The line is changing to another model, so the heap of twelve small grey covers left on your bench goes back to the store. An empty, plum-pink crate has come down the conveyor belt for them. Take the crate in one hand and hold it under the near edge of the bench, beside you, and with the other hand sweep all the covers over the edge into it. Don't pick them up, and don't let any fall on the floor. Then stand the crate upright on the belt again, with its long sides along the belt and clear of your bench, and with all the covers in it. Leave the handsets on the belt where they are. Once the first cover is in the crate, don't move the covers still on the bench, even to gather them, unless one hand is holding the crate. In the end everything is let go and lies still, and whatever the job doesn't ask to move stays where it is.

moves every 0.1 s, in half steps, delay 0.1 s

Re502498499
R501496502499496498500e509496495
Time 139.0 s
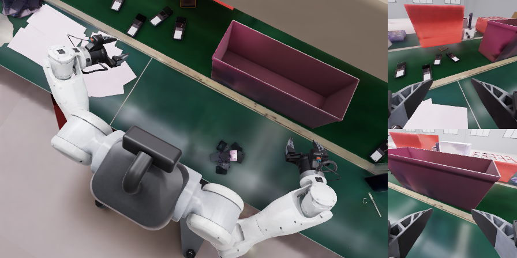C580 R597739281511557582599496489080e525730195 L421741378564557552564499423081e397733274

R500494504498492497500e519490489
R502490508497490495500e528484484
R502490508494486494500e536476479
R502488511493482492500e546470476
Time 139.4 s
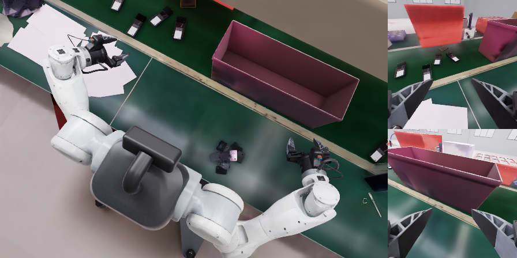C580 R597737282508557582600493495080e529727193 L421741378564557552564499423081e397733274

R502484511492480491500e552462475
R502484511490478490500e558454473
R500484512488476491500e566444474
R499484514486474492500e569434476
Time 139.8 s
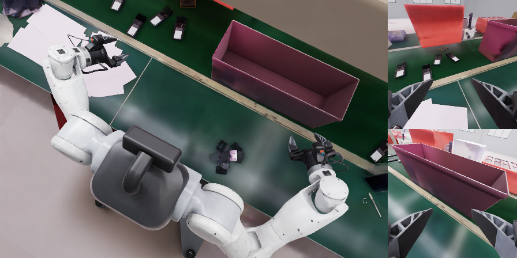C580 R596734285499561579599488511080e539719188 L421741378564557552564499423081e397733274

R496486514485472490500e572426481
R496486514482470489500e573418486
R494488513482470492500e572410493
R494486513482472492500e572400500
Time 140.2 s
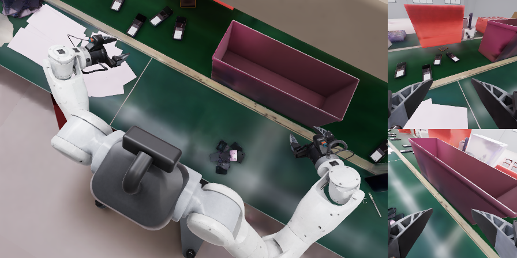C580 R595731288487568572594485532080e553705185 L421741378564557552564499423081e397733274

R495488512479472491500e568394509
R493492511477472492500e563390521
R494490513477474492500e558386533
R493490516475476493500e551382545
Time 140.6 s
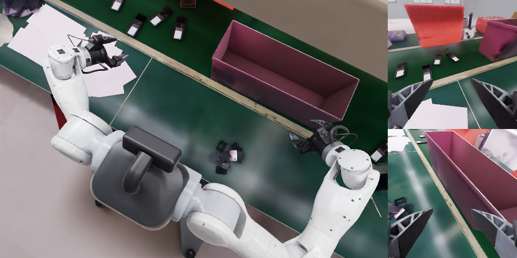C580 R592728292476577559585487551080e566684188 L421741378564557552564499423081e397733274

R494490517475476493500e544382556
R495488519476478491500e533384566
R489502518473478493500e525390576
R497484527478480490500e513392583
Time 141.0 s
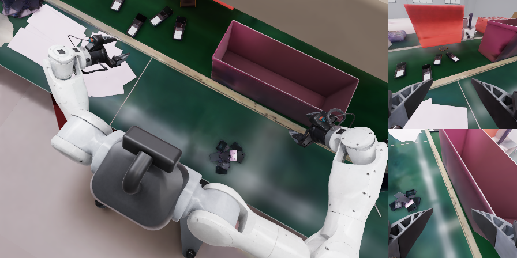C580 R590727295470587540574495567080e574659201 L421741378564557552564499423081e397733274

R495482535480482489500e504396592
R491490533480484489500e495406595
R491488537481484488500e485414599
R489490541481486488500e475424602
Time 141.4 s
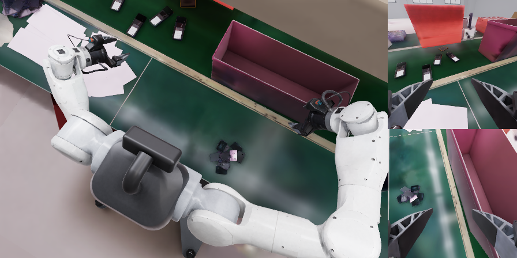C580 R588724302471592527567499575080e574643216 L421741378564557552564499423081e397733274

R486492545483486487500e469434603
R486494547486486487500e463444600
R482494549488486486500e456452597
R481496550490486487500e452462590
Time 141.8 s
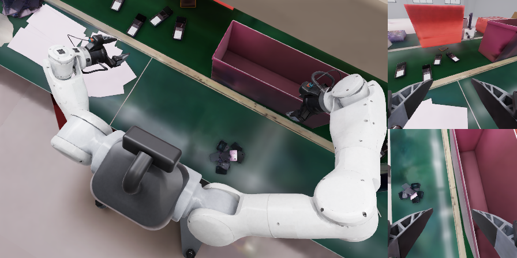C580 R585722311476596516560502580080e568630235 L421741378564557552564499423081e397733274

R476496551493486488500e451470583
R475498549493488488500e452476576
R474500547493488488500e452484569
R474502543494490490500e454488561
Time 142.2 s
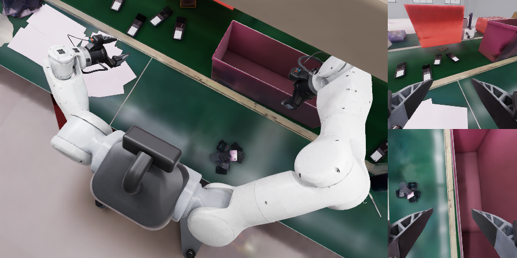C580 R580721322483598509552501585080e558624252 L421741378564557552564499423081e397733274

R475502537497490490500e458492552
R480502533498492492500e464494542
R483502526497494495500e472498535
R488502519498494497500e477500525
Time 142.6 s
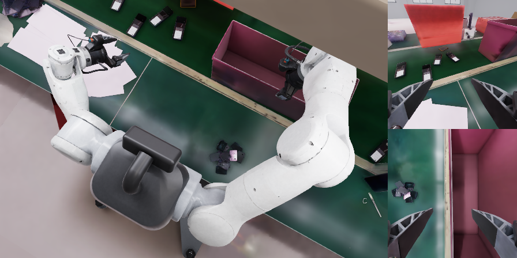C580 R576721328486599507548500588080e551623260 L421741378564557552564499423081e397733274

R492502509e487500514
R498502504e494500506
hold
hold
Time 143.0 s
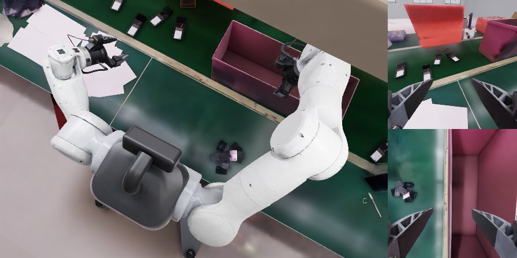C580 R574721330487599506546500589080e549623263 L421741378564557552564499423081e397733274

hold
hold
R494520497500500500480
R489538493500500500480
R488552491498500501477
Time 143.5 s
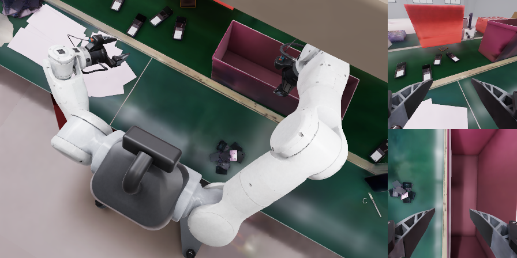C580 R574723331488599507546499589066e549623264 L421741378564557552564499423081e397733274

R491554496498500501487
R492558498497500499478
R490562499497498499483
R490556499498498501477
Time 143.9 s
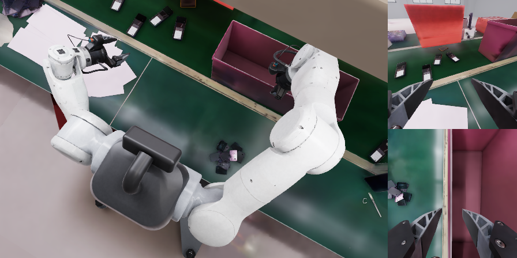C580 R572734330488599507546499589038e550627267 L421741378564557552564499423081e397733274

R490548499498500501484
R495532499500500500486
R496520500500500500493
R497508499500500500485
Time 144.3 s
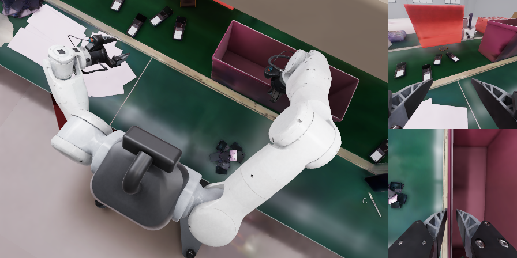C580 R571742330488599507546500589015e551630269 L421741378564557552564499423081e397733274

R497504499500500500487
R498500501500500500491
R498500501500500500491
R498500501500500500491
R497484499
R497466499
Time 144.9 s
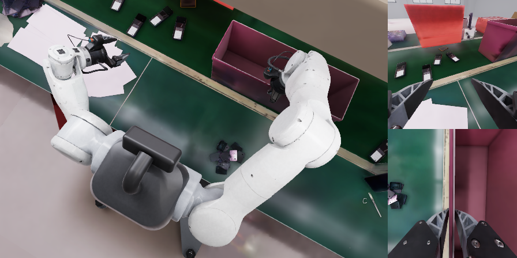C580 R571742330488599507546500589010e551630269 L421741378564557552564499423081e397733274

R495440496
R501420502
R503408505
R504406507505500497491
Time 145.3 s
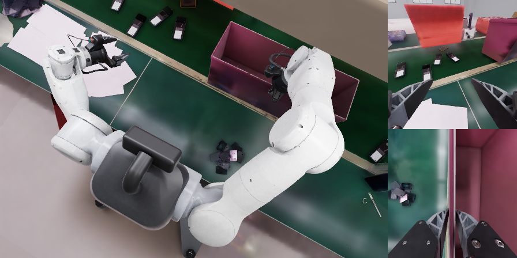C580 R569732328487599504546503589011e549625266 L421741378564557552564499423081e397733274

R502438508
R504472511
R502490508
R501490506
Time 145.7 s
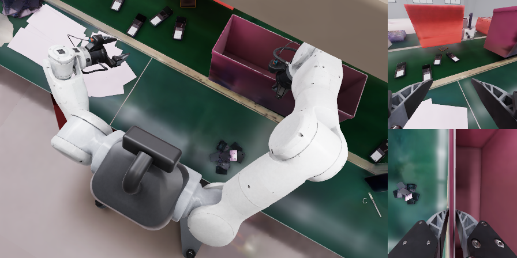C580 R569724328487599505546502589011e548621263 L421741378564557552564499423081e397733274

R501490506
R502490508
R502492508
R503494505
R501496502
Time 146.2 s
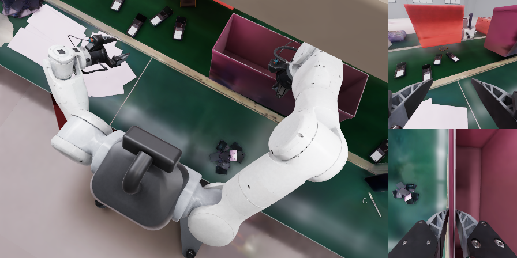C580 R570723328488599505546501589011e547621263 L421741378564557552564499423081e397733274

R501498502
hold
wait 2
R501500481 L523492484493510492500
R500500463 L547486466489520485500
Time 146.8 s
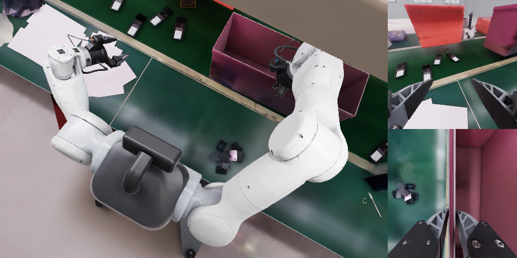C580 R570723328488599506546500589011e547620261 L422741378565556551563497422081e396733274

R503498425 L555482464488522484500
R502496400502502499491 L555484464487522485500e457482502
R501492386 L557482463487522485500e450478501
R499488390504502500491 L551494457483524487500
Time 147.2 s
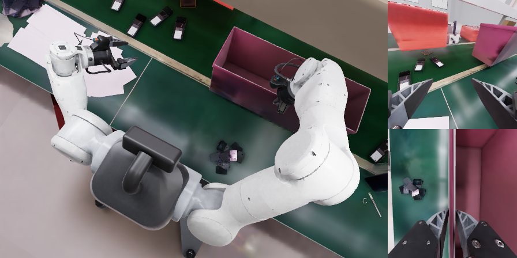C580 R570723312488599505546501589011e548614251 L434736370579551535549483414081e392732275

R497490391 L555492459484524484500
R497490391 L555488464486522483500
R498490393 L558486464488522484500e473486513
R498490393504502500491 L558490464487524485500e472484516
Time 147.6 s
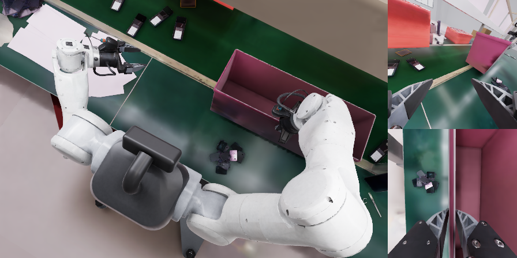C580 R570723288489599506547500588011e546607233 L446734362589543515531469410081e388730277

R496492394 L556498461485524486500
R495492395 L557496463486524483500
R493494396504502500491 L559492466486524483500
R490494395 L560492468486522483500e490490527
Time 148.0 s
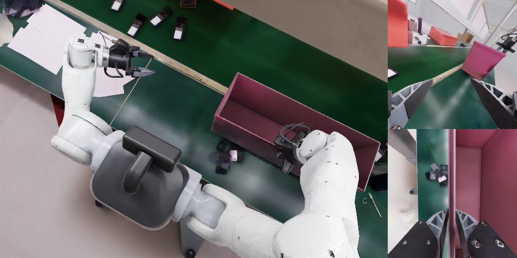C580 R570722265489599508548499588011e540604216 L457732354594533496511457410081e386728281

R488494394 L566496462484518500500e480484530
R486494395 L570504457482516517500
R481496395 L578496455483518519500
R479498395499502498491 L578498460483516519500
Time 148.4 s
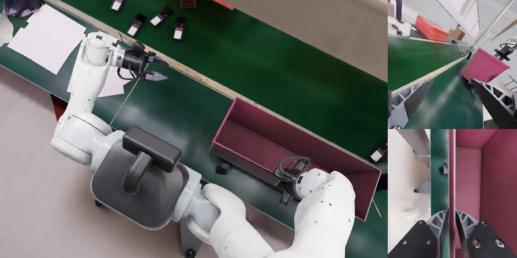C580 R567722242488599509548498588011e529603203 L471732346592533480501445417081e384725288

R474498395 L578500460484516521500e446426591
R472498396 L575508457483516523500e438394617
R471500397500502500491 L578518455481518527500e472396624
R472500396 L581522453479518531500e511408627
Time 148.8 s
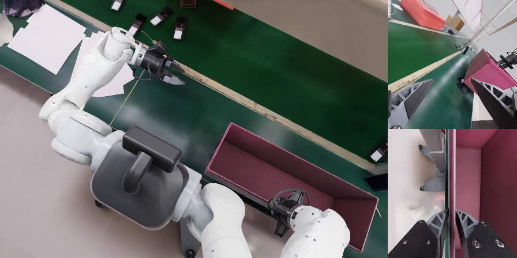C580 R562722220488599508547499588011e516603194 L487731338585540467500435424081e379714305

R469502398498502501491 L578520460482516529500e544424616
R468504401 L575514466484516525500
R462512402 L577512470485516522500
R459516404500504500491 L582510469484516521500
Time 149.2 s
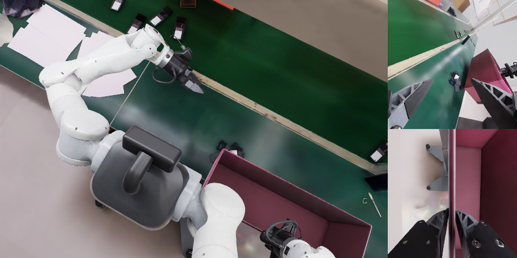C580 R555723197487599506547501588011e504607186 L503735329572548451506424435081e387700326

R453524410 L577512470484516521500
R449528412497504499491 L572516468485514522500
R447548429 L564524468485514522500
R447564440 L558528464485516522500
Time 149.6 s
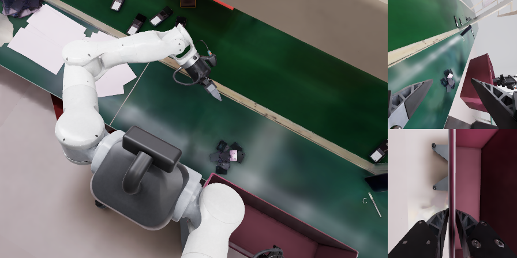C580 R545729178486599503548504588011e491616178 L519737321559550437511417445081e408691339

R455586473 L549532465489508518500e593460518
R464600498506502499491e487564454 L543536466493502511500
R471606517508500498491e505564456 L533538465499490498500
R471608521506498499491 L530536464505480488500
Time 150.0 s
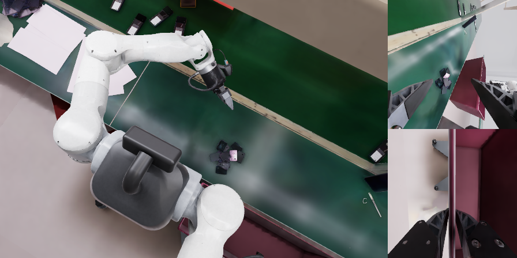C580 R535750170488599504549503587011e485632167 L531744314555550433517415451081e423686342

R473608520506498499491 L515536457505478485500e466516497
R473608525509498499491 L514538455505476485500e465522492
R475608524508500498491 L506542455507478484500
R475608524506500499491 L505542453506478483500
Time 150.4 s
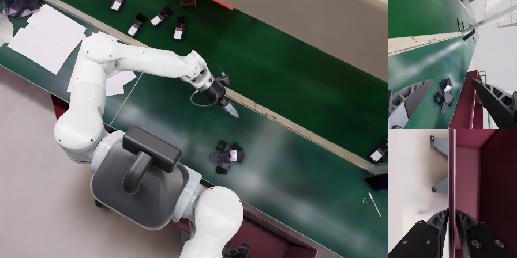C580 R530770172488599506549501587011e485646161 L535751308570546445516416449081e418690341

R475608524506500499491e513580479 L502548451505476485500
R476608526508498498491e516578484 L500550447505476485500
R476606523506498499491 L498550448504478484500
R475606521506500499491 L498550448504478484500
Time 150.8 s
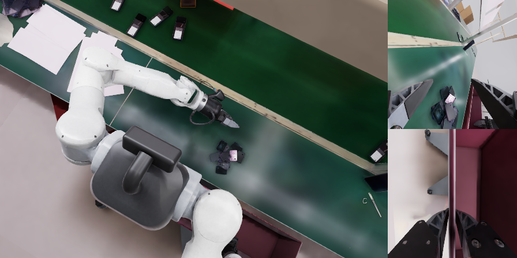C580 R523795174489599509549498587011e486665157 L537761299586537464514417446081e413701335

R497574539505500497491 L498552448504478486500
R514542557 L500552444504478486500
R528516565 L500544461502486492500e499552459
R529502566 L500540472e502536471
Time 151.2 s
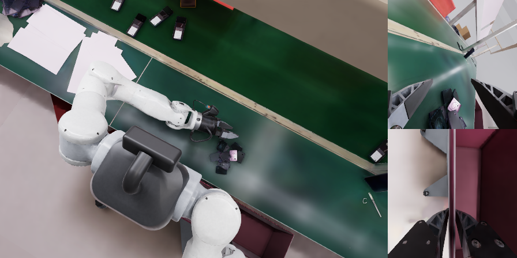C580 R524806180490599509549497587011e487676157 L537769291593530478513418445081e412710329

R520496544 L504518495
R509496520 L502506499
R500496504
R499496503
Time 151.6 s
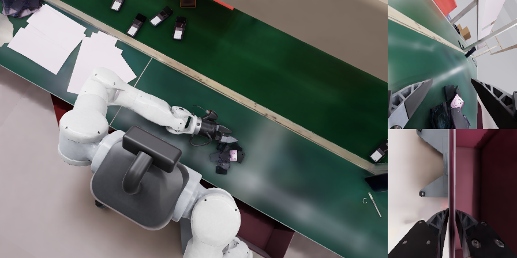C580 R527806186491599511549495587011e489680157 L538773289593530479514418445081e413714326

R499496503
R499496503
R499498503
hold
Le517482518
Le531468530
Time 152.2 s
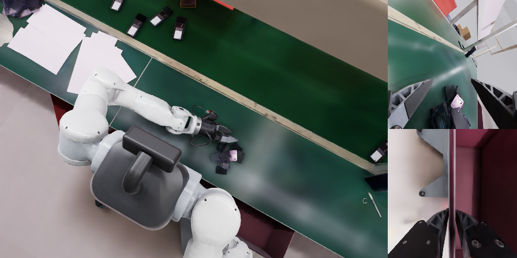C580 R527806186491599511549495587011e489679157 L538773289593530479514417446081e413714326

hold
hold
hold
hold
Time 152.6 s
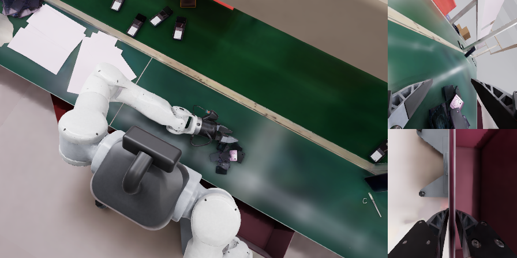C580 R527806186491599511549495587011e489679157 L538773289593530478514418445081e416711329

hold
hold
hold
hold
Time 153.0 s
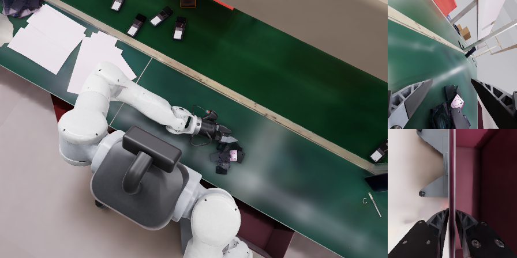C580 R527806186491599511549495587011e489679157 L538773289593530479514418445081e416710330

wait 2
L500502500
L500506500
L500510500
L499512498
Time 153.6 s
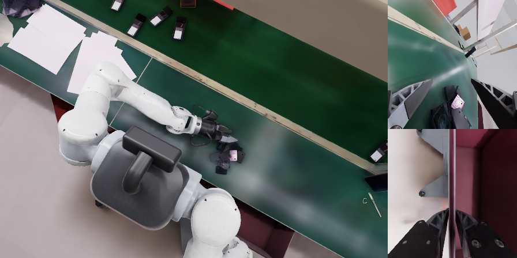C580 R527806186491599511549495587011e489679157 L538773289593530479514418445081e417710330

L499512498
L499512498
L499510498
L499510498
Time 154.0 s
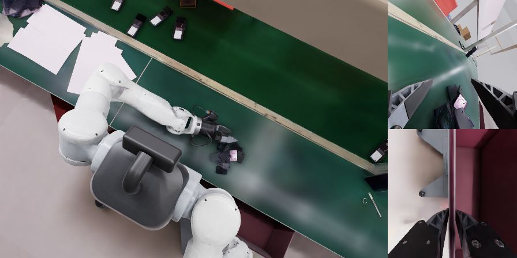C580 R527806186491599511549495587011e489679157 L538775289593530479514418445081e417711329

L499512498
L500500500
L500500500500500500500
hold
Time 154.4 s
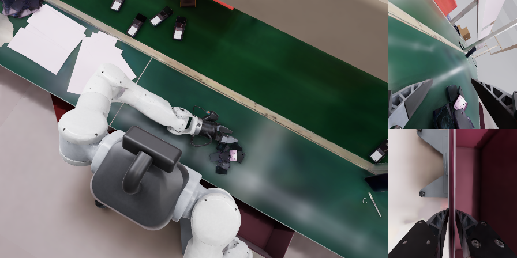C580 R527806186491599511549495587011e489679157 L538775289593529479513417445081e418712329

hold
L495504484
L488506468499500503500
L485506435
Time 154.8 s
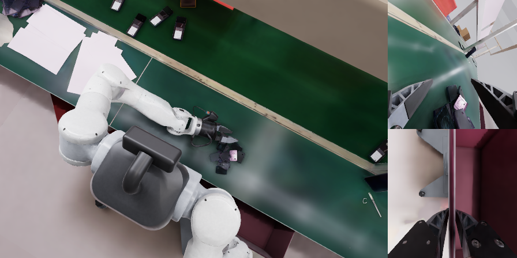C580 R527806186491599511549495587011e489679157 L538775288594529480513418445081e418712328

L484506412
L483506399
L483506402
L480508396498512504500
